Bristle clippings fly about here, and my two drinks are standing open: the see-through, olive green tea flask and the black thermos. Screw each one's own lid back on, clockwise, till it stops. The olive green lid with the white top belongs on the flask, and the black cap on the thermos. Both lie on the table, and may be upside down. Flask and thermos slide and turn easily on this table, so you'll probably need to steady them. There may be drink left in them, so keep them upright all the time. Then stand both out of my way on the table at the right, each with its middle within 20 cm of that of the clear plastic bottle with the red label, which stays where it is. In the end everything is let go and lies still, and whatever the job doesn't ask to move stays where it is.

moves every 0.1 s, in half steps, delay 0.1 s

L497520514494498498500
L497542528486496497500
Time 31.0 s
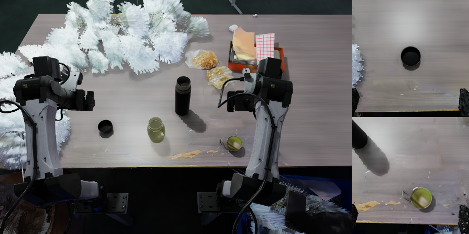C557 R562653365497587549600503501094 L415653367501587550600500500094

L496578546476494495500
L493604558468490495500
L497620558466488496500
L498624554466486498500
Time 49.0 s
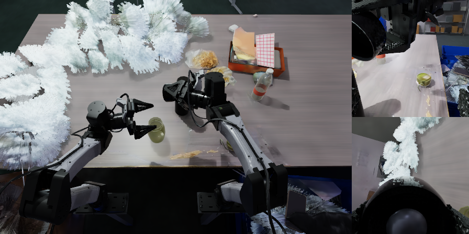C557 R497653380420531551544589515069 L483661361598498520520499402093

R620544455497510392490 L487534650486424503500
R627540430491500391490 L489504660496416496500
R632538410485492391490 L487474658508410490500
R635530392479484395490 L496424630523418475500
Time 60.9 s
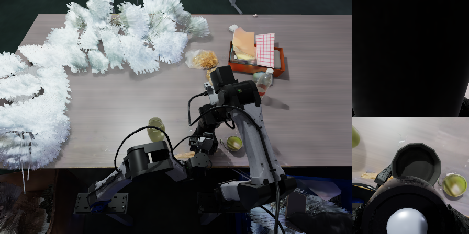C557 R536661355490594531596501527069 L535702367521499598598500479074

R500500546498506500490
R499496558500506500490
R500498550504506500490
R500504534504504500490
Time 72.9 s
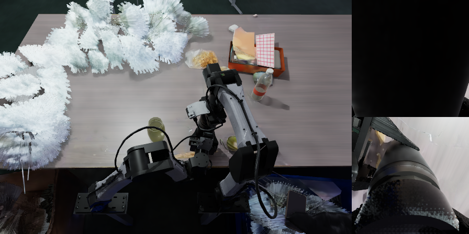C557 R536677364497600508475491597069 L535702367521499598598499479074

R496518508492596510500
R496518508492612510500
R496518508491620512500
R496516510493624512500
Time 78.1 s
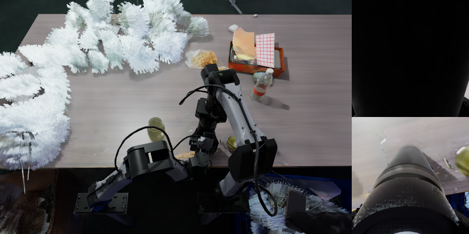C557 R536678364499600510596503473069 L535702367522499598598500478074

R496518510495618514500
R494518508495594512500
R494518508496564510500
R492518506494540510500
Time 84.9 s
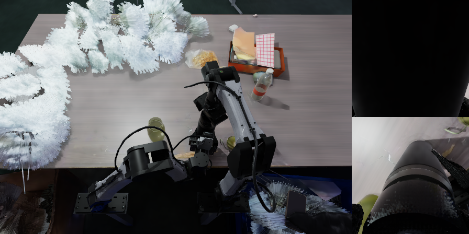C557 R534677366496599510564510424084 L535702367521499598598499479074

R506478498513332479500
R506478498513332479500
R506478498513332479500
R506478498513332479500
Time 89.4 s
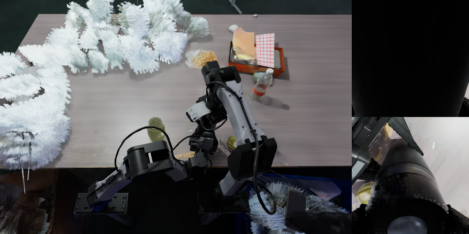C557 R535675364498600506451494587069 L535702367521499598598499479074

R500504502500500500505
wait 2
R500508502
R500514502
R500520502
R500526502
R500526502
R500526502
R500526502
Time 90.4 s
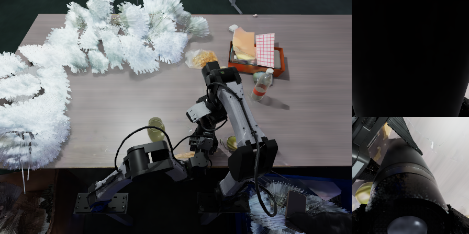C557 R535675364497600507451492587069 L535702367521499598598499479074

R500526502
R500526500
R500526500
R500526500
R500526502
R500526502
R500526502
R500526502
R500526502
R500526502
R500528502496534502500
R500528502494566506500
R500528500494594508500
R498530500494610510500
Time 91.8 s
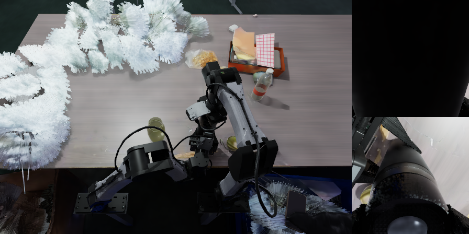C557 R535675364498600508465492593069 L535702367521499598598500479074

R498530502493618512500
R496530502493622512500
R500500500500500500500
R500500500500500500500
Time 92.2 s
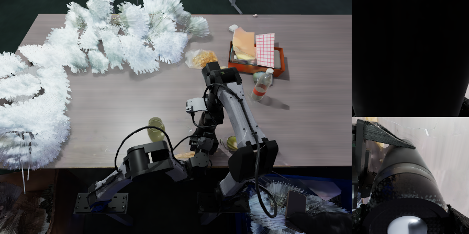C557 R536675364498600508502492600069 L535702367521499598598500479074

R500500500500482498500
R500500500500484498500
R500500500500490500500
R500500500500492500500
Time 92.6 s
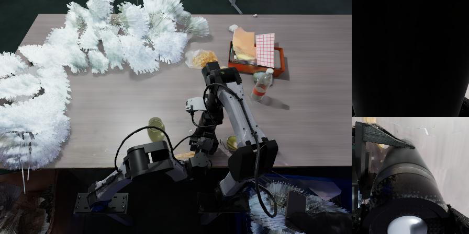C557 R536675364498600508502492600069 L535702367521499598598500479074

R496504502498496502500
R496508502496500502500
R496514502
R496518502
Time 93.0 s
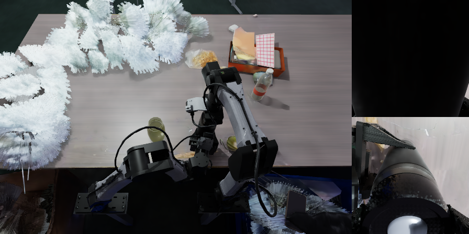C557 R536675364498600508500492600069 L535702367521499598598500479074

R498518502496522504500
R496518502496542506500
R496518502496560508500
R498518502496572508500
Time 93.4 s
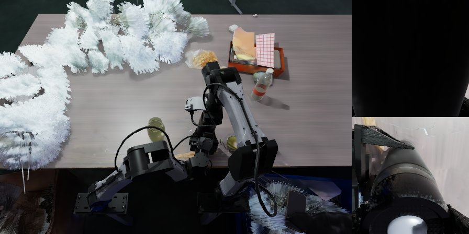C557 R535675364497600508508493599069 L535702367521499598598500479074

R498518502496558506500
R498518502496542504500
R498518502496528504500
R498518502496522502500
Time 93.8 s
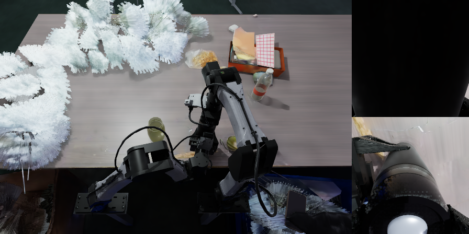C557 R535675364497600508527493596069 L535702367521499598598500479074

R498518502496518502500
R498518502496516502500
R498518502496516502500
R498518502496514502500
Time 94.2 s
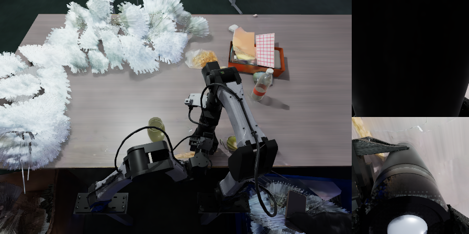C557 R535675364497600508530493595069 L535702367521499598598500479074

R498518502496514502500
R498518502496512502500
R498518502496512502500
R498518502496512502500
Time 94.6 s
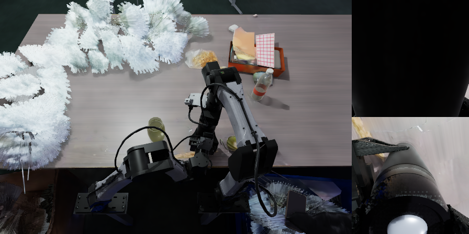C557 R535675364497600508531493595069 L535702367521499598598500479074

R498518502496512502500
R498518502496540504500
R498518502496568506500
R498518502496564506500
R500518500496548504500
R500518500496530502500
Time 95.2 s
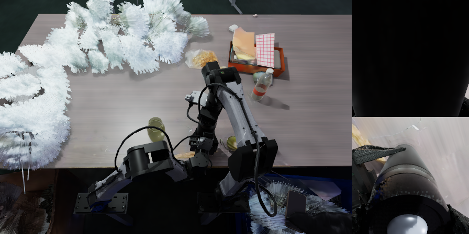C557 R535675364496600508548494587069 L535702367521499598598499479074

R500518500496520502500
R500518500496516502500
R500518500496512502500
R500518500496510500500
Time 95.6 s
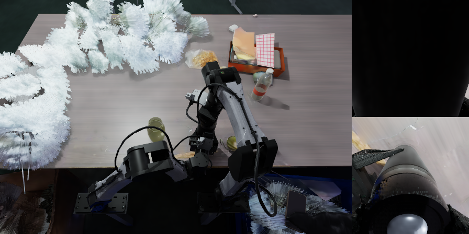C557 R535675364496600509554495584069 L535702367521499598598499479074

R500518500496510500500
R500518500496508500500
R500518500496508500500
R500518500496508500500
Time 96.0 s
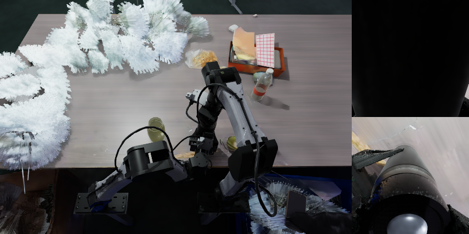C557 R535675364496600509555495583069 L535702367521499598598499479074

R500518500496508500500
R498518500496506500500
R498518500496540504500
R498518500496574508500
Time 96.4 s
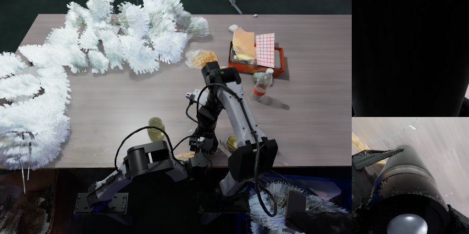C557 R535675364496600509557495582069 L535702367521499598598499479074

R498518500494602510500
R500518500494620510500
R500518498494596508500
R500518500496574508500
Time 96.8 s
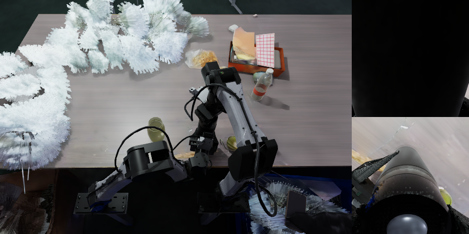C557 R535676364497600509581497559068 L535702367522499598598499478074

R500516498496548506500
R498516498496540504500
R498514498496536504500
R498514498496534504500
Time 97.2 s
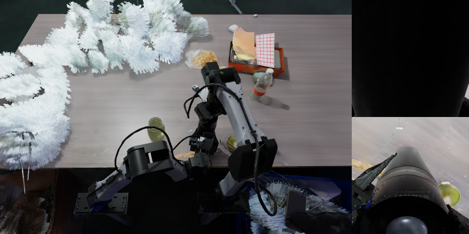C557 R536676365497600509587498549068 L535702367522499598598499478074

R498514498496532504500
R498514498496532504500
R498514498496532504500
R498514498496530504500
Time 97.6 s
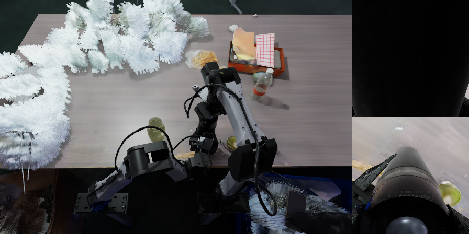C557 R536676365497600509588498548068 L535702367522499598598499478074

R498514498496530504500
R498514498496530504500
R498514498496530504500
R498514498496560506500
R498512498496590510500
R498512498496588510500
R498512498496576510500 L496500502
R494512498496564510500 L494500502
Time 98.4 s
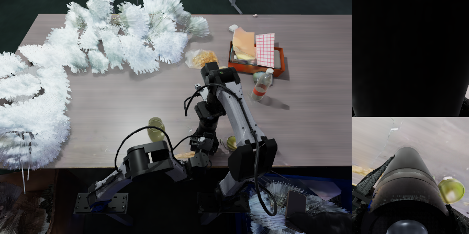C557 R536676365499600510593497536069 L536702367524499597597499476074

R494512498496556510500 L492500504
R492512498496548510500 L492500504
R494512498496542508500 L492500504
R492512496496538508500 L494500502
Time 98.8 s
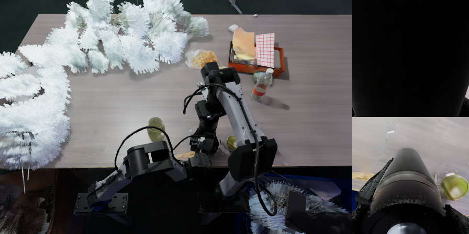C557 R536676365499599511597498526069 L536702367524499597597499476074

R494512496494534508500 L494500502
R494512494494530508500 L494500502
R494512494494528508500 L492500504
R492512494494526508500 L492500504
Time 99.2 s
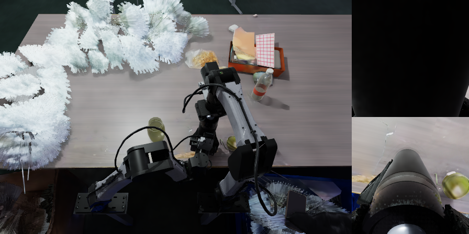C557 R536676365500599511598498522069 L536702367524499597597499476074

R492512494494526508500 L494500504
R492512494494524508500 L494500502
R492512494494522508500 L494500502
R494512492494522508500 L496500502
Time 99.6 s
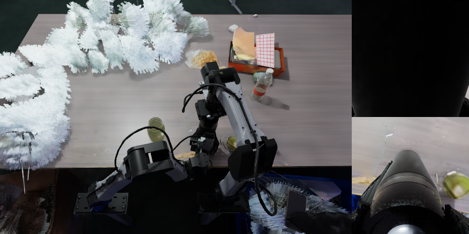C557 R536676365499599511598498519069 L536702367523499597597499477074

R492510492494520508500 L496500500
R492510492494518506500
R492510490494516506500
R494510492494516506500
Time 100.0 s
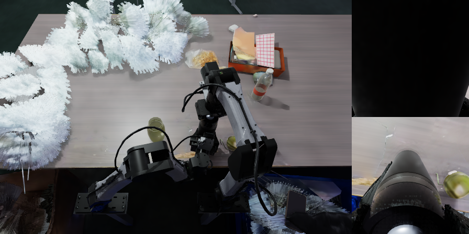C557 R536676366499599511598499517068 L536702367522499597597499478074

R494510492494516506500
R496508494494512506490
R496506496494508506490
R498504498494506506517
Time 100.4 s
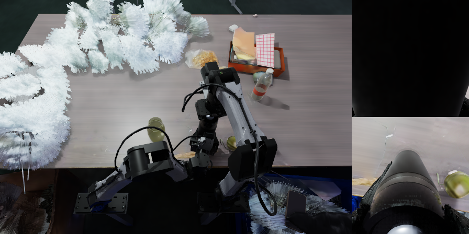C557 R536676365499599511599499517068 L536702367522499598598499478074

R496502500494502504518
R498498500498498504512
R502486498508496504500 L512500499502510500490
R504478496530492505500 L516500497502512500490
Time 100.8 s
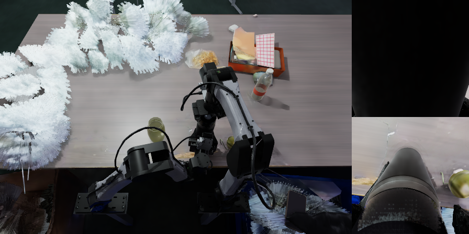C557 R535679366498600507599501515084 L533702367517499599599499483074

R504474498548488508500 L516500497500512502490
R502460504568484511500 L516500497500512502490
R497446520581482514500 L514502497500510502490
R493446532574482511500 L514502497500510500490
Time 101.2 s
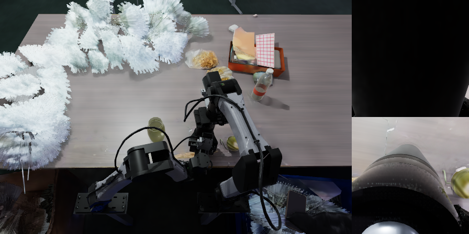C557 R536681360495598517599502516084 L533702367517499599599499483074

R492452540560484507500 L512502499500510500490
R492454544544486504500 L510502498500508500490
R494458538534488502500 L510502498500506498490
R495458530530490501500 L508500498
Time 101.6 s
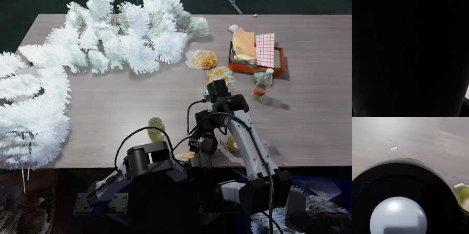C557 R536680362491593535598502519084 L534702367519499598598500481074

R495458524526490501500 L508500498
R497460520524490501500 L506502498
R499464516522492501500 L506502498
R497472512516494501500 L504500498500502498521
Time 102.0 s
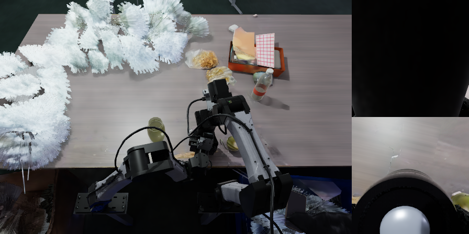C557 R536678364490591541598501522084 L534702367520499598598500480074

R498484508508496500500 L502502500500502498521
R500494506 L502500500500500498519
R500496504 L496492502500496494500
R500496502 L494484502500494490500
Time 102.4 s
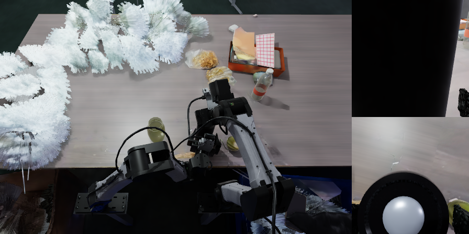C557 R535676364488589545597500525084 L536705366524501597597504476093

R500496502 L492484504502494490500
R500496502500502500460 L492484504502494492500
R500498502500502500460 L494484504502494492500
R502502500498502500460 L496484502502496492500
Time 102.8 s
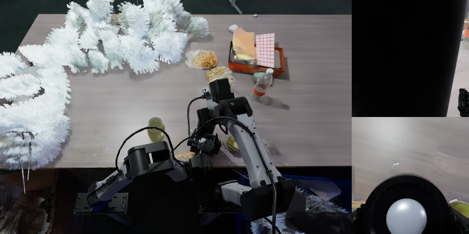C557 R535675365488588545597500525068 L536705366524501597597503476093

R502502500500502500460 L496484502502496492500
R502502500500502500460 L496486502502496494500
L496488496
L498492492500498498500
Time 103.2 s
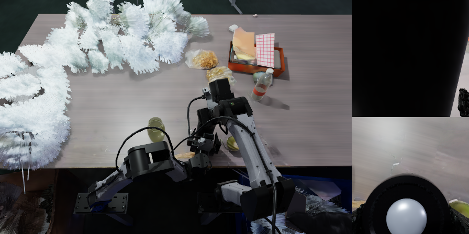C557 R535675365488588545597500525068 L535704367522500597597501478093

R502500502 L495492474496500500500
L492490458
R500492500 L487482435494502502500
R500486500 L484470421494500504500
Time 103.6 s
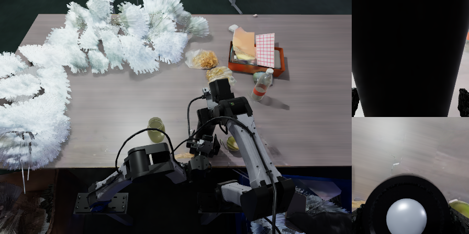C557 R535675365488588545597500525068 L534704363521500598598500479093

R500472502 L482458421496502510500
R502458502 L480458423499502520500
R509448518502506502490 L479476437500508546500
R514442537506510502490 L482492447503512568500
